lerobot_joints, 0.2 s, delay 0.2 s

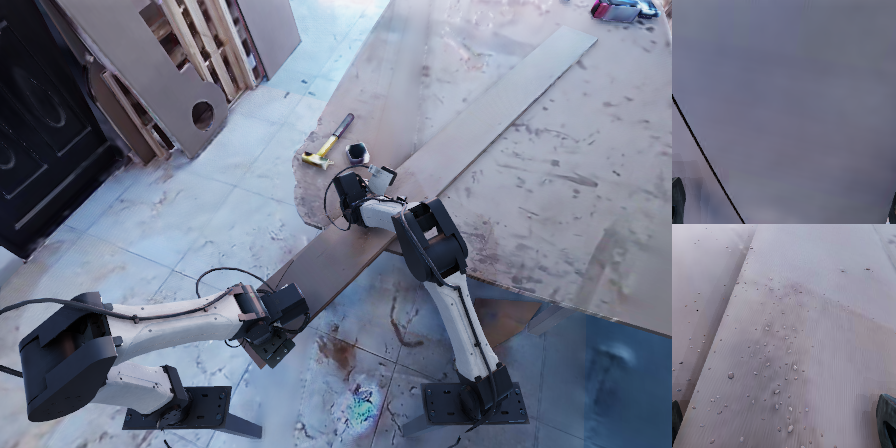R joints 28 143 99 -8 58 41, 552 -181 21, 68 -60 -42, -62 -78 10, 98. L joints -58 85 42 -47 -12 -15, 143 143 22, 17 11 -98, -67 -71 -20, 98. Camera -97 -28 837, 55 0 -83, -1 -100 -1
{"right_j1.pos": 27.7, "right_j2.pos": 143.2, "right_j3.pos": 98.9, "right_j4.pos": -7.8, "right_j5.pos": 58.1, "right_j6.pos": 41.2, "right_grip.pos": 100, "left_j1.pos": -58.4, "left_j2.pos": 85.0, "left_j3.pos": 42.4, "left_j4.pos": -47.5, "left_j5.pos": -11.7, "left_j6.pos": -15.0, "left_grip.pos": 100}

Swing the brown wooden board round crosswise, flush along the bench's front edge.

{"right_j1.pos": 29.2, "right_j2.pos": 141.6, "right_j3.pos": 99.4, "right_j4.pos": -36.0, "right_j5.pos": 65.9, "right_j6.pos": 59.8, "right_grip.pos": 100, "left_j1.pos": -42.5, "left_j2.pos": 73.0, "left_j3.pos": 32.7, "left_j4.pos": -45.4, "left_j5.pos": -18.4, "left_j6.pos": 13.0, "left_grip.pos": 100}
